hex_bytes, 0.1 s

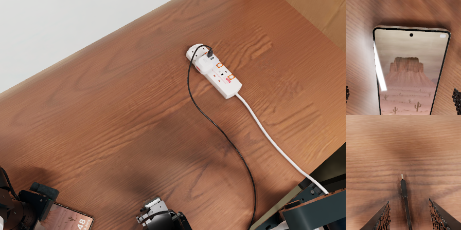R -40 728 39, -39 71 58, 82 -2 58, 38. L -315 729 28, 1 100 -2, 31 2 95, 103. Camera 781, 0 92 39, 100 0 0

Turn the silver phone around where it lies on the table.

800800800800800800A3E7D8804841800800800000
